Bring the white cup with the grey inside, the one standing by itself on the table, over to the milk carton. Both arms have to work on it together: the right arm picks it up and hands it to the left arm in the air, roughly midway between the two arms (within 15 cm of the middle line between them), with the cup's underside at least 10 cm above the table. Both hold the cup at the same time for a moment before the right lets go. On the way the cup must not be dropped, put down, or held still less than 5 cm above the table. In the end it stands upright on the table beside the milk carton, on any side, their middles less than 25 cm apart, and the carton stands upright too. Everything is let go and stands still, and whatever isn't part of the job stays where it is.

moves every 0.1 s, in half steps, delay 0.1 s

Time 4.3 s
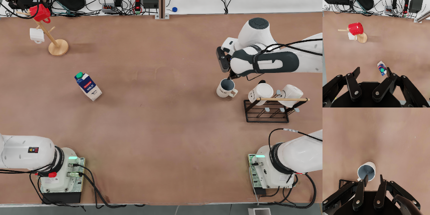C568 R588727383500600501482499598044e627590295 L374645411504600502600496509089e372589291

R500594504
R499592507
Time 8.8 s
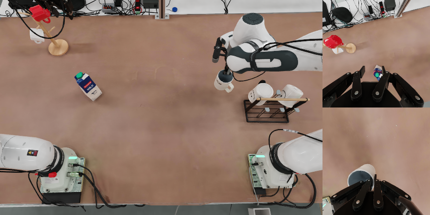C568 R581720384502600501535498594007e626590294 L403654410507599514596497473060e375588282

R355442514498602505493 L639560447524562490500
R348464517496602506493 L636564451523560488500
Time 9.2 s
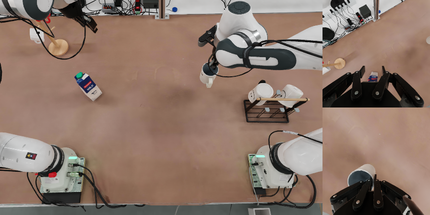C568 R563708384502600503578497562007e624590293 L426664404517596522582498443060e375587276

R337508531494600505493 L635566458521562483500
R336510534496600504493 L636568459518562482500
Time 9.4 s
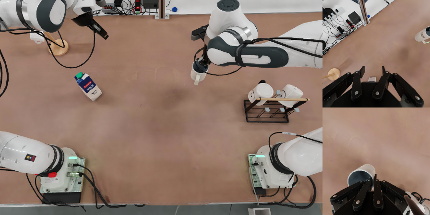C568 R552706385501600502592498539007e621592297 L437669401525594523572498431060e375587276

R336510534495600503493 L637572466516562483500
R337508536496600502493 L638578472515560481500
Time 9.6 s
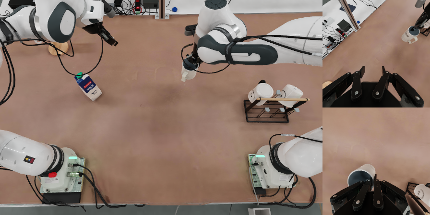C568 R541705385500600502599500513007e616594302 L448674397533592523559499420060e376587277

R337508536496600502493 L638582476513560480500
R355510536497588499493 L621576483509552482500
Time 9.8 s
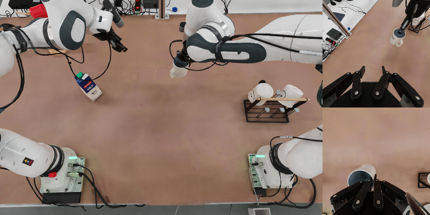C568 R530705386500600501599500486007e611597306 L459680394541589520545499411060e378588280

R375512535497576499493 L602566490508546485500
R407514533499554498493 L573542499505532488500
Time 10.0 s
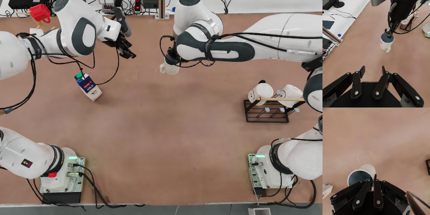C568 R520704387500600500593500463007e606601310 L468687391548587515532499405060e381588285

R433516531499538498493 L554520509505522491500
R460516527500522500493 L534502514504512494500
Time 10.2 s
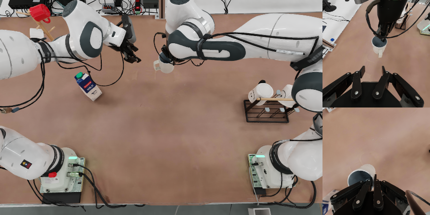C568 R513704388500600500587500450007e602604312 L473692390551586512524499403060e383589289

R475516521500510500493 L522490514504506494500
R484516517 L514488511502502495500
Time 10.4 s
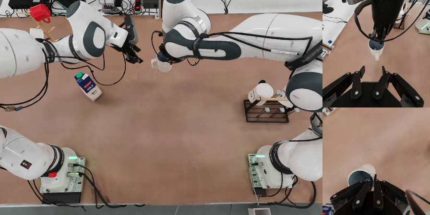C568 R511704389500600500584500446007e601606313 L475693390551585511521499402060e384590291

R487516513 L511488508
R485516510 L510490506
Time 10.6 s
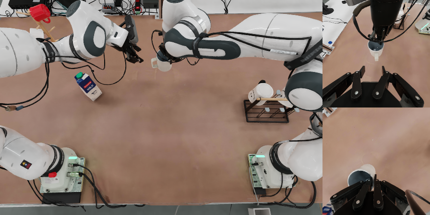C568 R511704390500600500583500445007e600606314 L475692390552585511521500402060e384590291

R485516510 L510490506
R487516509 L508492507
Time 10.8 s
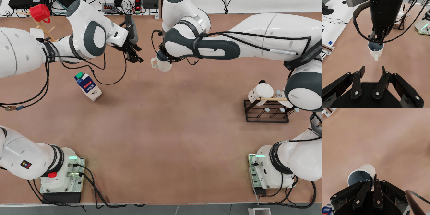C568 R511704390500600500583500445007e600606314 L475692391552585511521500402060e384590291

R488512508 L504496504
R494508505 L502500504
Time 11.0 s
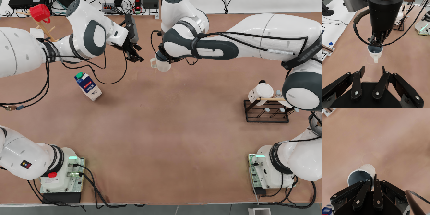C568 R510705390500600500583500445007e599607315 L476691391553584511521500402060e384590291

R497502504
hold
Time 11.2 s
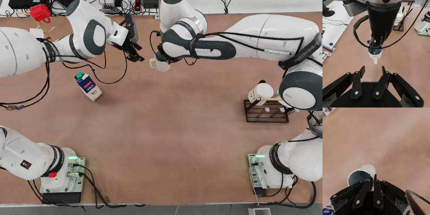C568 R509706391500600500583500445007e598608315 L476691391553584511521500402060e384590291

R504494498
R504494498
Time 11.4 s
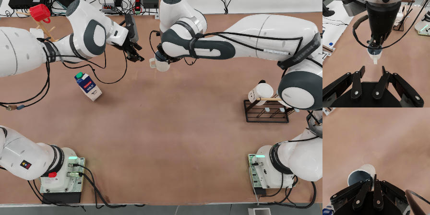C568 R509706391500600500583500445007e598608316 L476691391553584511521500402060e385590291

R503496496
R504498496
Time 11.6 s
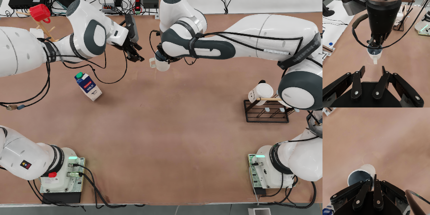C568 R509706391500600500583500445007e598608316 L476691391553584511521500402060e385590291

R504498496
R504498496
R504498496
R504498496
R504498496 L508510498
R503500496 L516522501500498500500
R503500496 L532546502500496500500
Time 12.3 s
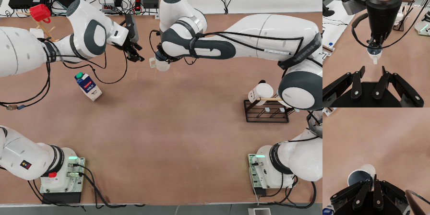C568 R509706391500600500583500445007e598608316 L476692391553584511521499402060e385590292

R503502496 L545566509503492501500
R503502496 L551578513503492501500
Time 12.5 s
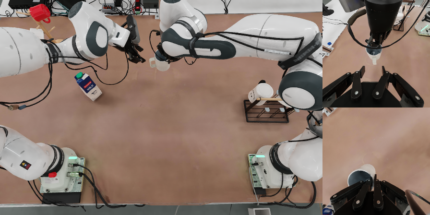C568 R509706391500600500583500445007e598608315 L478694391553584511521499402060e386591293

L554580515503494501500
L548566516
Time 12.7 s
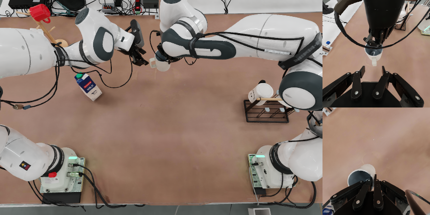C568 R509706391500600500583500445007e598608315 L481700391553584512523499403060e389592296

L540552518
L528532515
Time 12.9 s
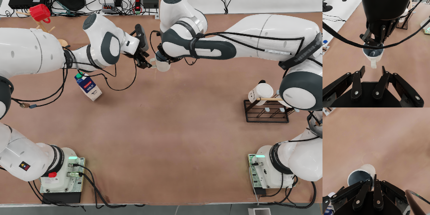C568 R509706391500600500583500445007e598608315 L485706392552584512524499403060e392594300

L520518513
L513504509
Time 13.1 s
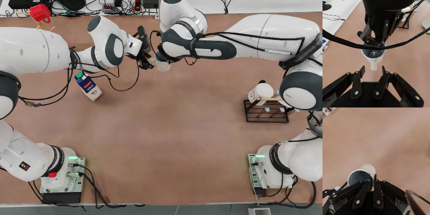C568 R509706391500600500583500445007e599608315 L487709393552584512524499403060e394595303

L509498505
L506496504
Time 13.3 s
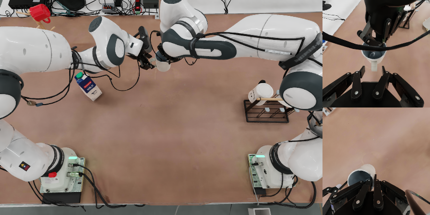C568 R509706391500600500583500445007e599608315 L487710393552584512524499403060e395596304

L505496502
L504498500502498499460
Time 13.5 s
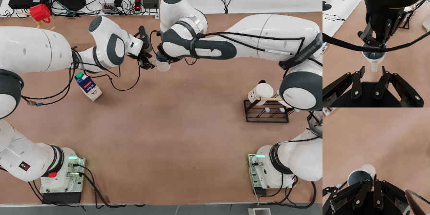C568 R509706391500600500583500445007e599608315 L487710393552584512524499403060e395596304

L504498500502498499460
L504498500502500499460
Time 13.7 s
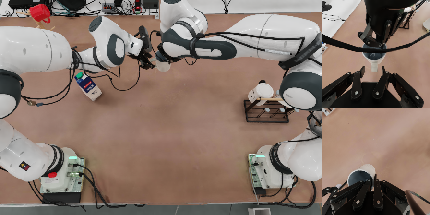C568 R509706391500600500583500445007e599608315 L488709393553584512524499403051e395596304

L500500500502500499460
L498502501500500500474
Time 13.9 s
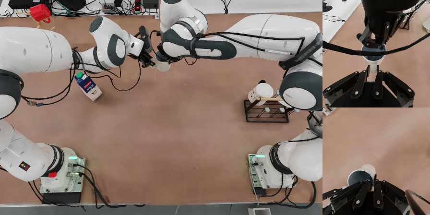C568 R509706391500600500583500445007e599608315 L489709393553584513524500403023e395596304

L493502504500500500481
L493502504500500500482
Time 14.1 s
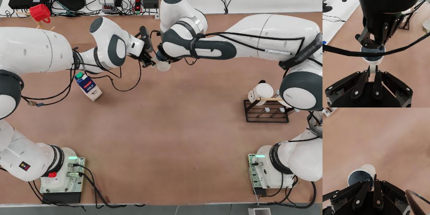C568 R509706391500600500583500444007e599608315 L489709393553584513524500403019e395596304

L493502504500500500482
L493502504
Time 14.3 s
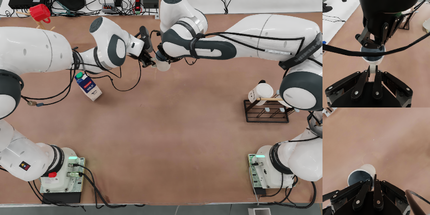C568 R509706391500600500583500444007e599608315 L489709393553584513524500403019e395596304

L495502503
L494502501
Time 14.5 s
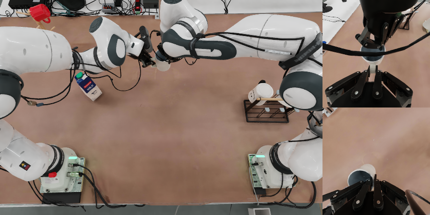C568 R509706391500600501583500444007e599608315 L489709393553584513524500403019e395596304

L494502501
L494502501
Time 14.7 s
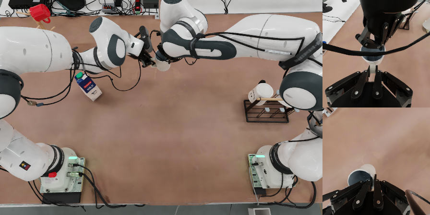C568 R509706391500600501583500444007e599608315 L489709393553584513524500403019e395596304

L494502501
L496502500
L496502500
L496502500
L496502500
L496502502
L496502502
L496502502
L496500502
L496500502
L496500502
L496500502
R502500499499500498533 L496500502
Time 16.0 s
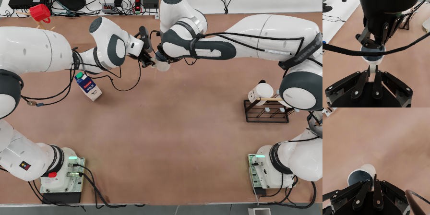C568 R509706391500600500583500444007e598608315 L488709393553584513524500403019e395596304

R502500499499500498533 L496500502
R502498499499500498533 L496500502
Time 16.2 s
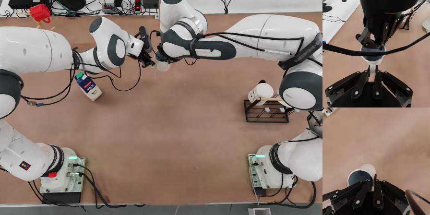C568 R509706391500600500583500445013e598608315 L488709393553584513524500403019e395596304

R501498502500500500521 L504498498
R500498504500500500508 L513494494
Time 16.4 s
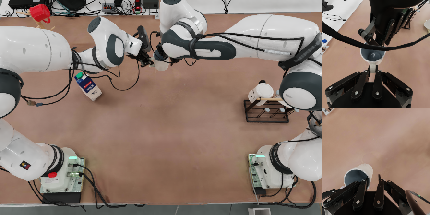C568 R509706390501600500583499445036e598608315 L486710394553584513525500403019e394596304

R499496507 L517494489
R499496507 L517494489
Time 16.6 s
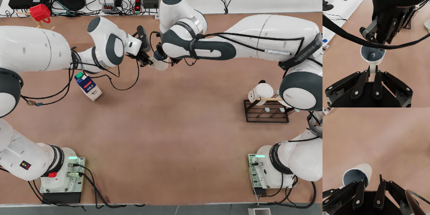C568 R509706390501600499583499445040e598608315 L486710395553584513525500403019e394596304

R499496507 L515494490
R499498507 L513494494
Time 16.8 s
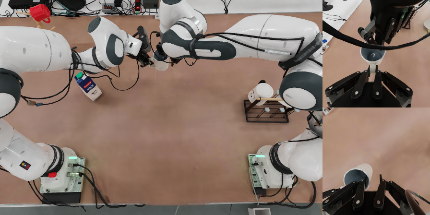C568 R509706390501600499583499445040e598608315 L487710394553584513524500403019e394596304

R501500506 L508494498
R501502506 L504494503
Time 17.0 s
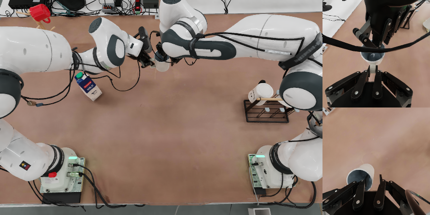C568 R509706390501600500583499445040e598608315 L488710393553584513524500403019e395596304

R500502504 L502494504
R499484503 L502494504
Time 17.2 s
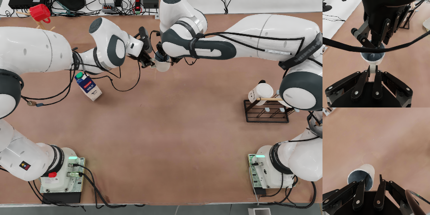C568 R509706391501600500583499445040e598608315 L488710393553584513524500403019e395596304

R498466501 L501496502
R505430502
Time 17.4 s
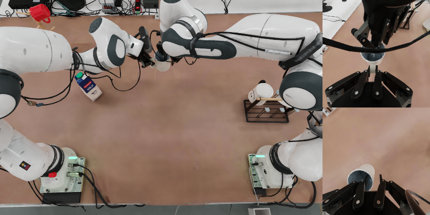C568 R509705391501600500583499444040e598608315 L488710393553584513524500403019e395596304

R512398501
R554392500 L481504503500508500490
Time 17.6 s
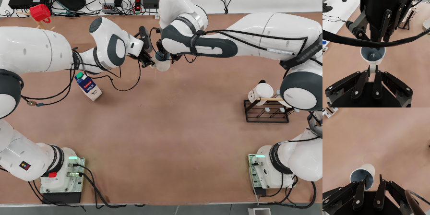C568 R510700391501600500583499444040e599607315 L488709393553584513524500403019e395596304

R596398500 L465508506500516500490
R615428497 L426518512498532501490
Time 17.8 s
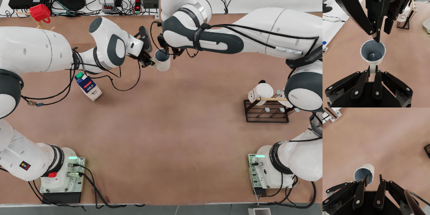C568 R513691392501600500583499445040e601605313 L488709394553584513522501402019e394596304

R621458492 L393526515496546500490
R597486483 L361532522495560498490
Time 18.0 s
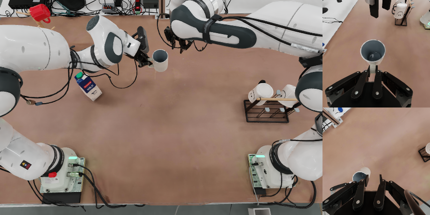C568 R521684394501600501583499445040e606601310 L483711394553584509513502401019e393596305

R569502477 L345532525496570497490
R536508478 L342534527498574496490
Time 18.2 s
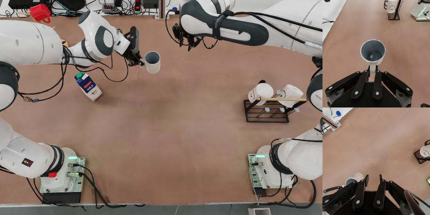C568 R529682394502600500583499445040e610598308 L472714396553585499498501400019e390596307

R513512482 L344540528498578496490
R502510486 L350552530497580499490
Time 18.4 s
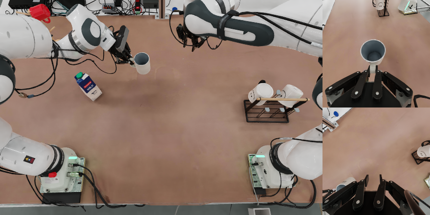C568 R532682393502600500583498445040e612597306 L458715398553584489478501402019e386597310

R497510490 L353560532496580500490
R497508490501500506500 L373590532496580500490
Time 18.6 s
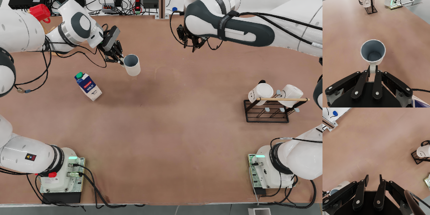C568 R532682393503600499583497445040e612597306 L445718399549585479459501409019e384599315

R496508493501500506500 L389616528496580500490
R499506494 L430632521495560498490
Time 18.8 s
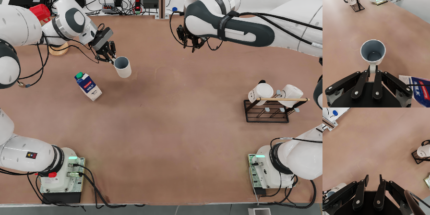C568 R531683392502600499583498445040e612597306 L434723401543585470441501419019e382603321

R502504495 L464636513495538498490
R503500496 L490612507495520498490
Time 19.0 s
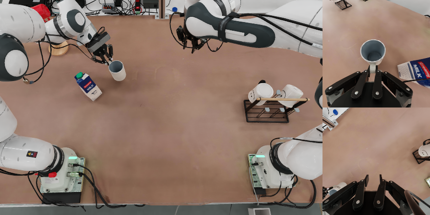C568 R531683392501600499583499445040e612597305 L428733403538585464430501429019e382608329

L497586504496512500490
L499552503498508501490
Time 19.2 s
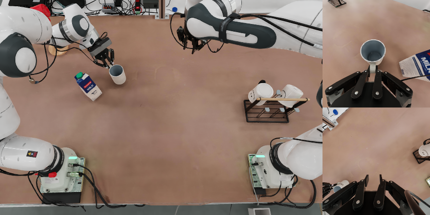C568 R532683391500600500583500445040e613596304 L428742403537584461427500432019e382613334

L499530503
L501514502
